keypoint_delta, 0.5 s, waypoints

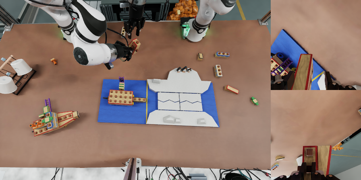R -42 657 487, 50 66 56, -59 -21 78, 13. L -21 628 565, -12 94 -31, 75 29 60, 58. Camera 936, -2 94 33, 100 2 0

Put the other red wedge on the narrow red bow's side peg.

R478505527519488487526518453 L668457430498501515512509509
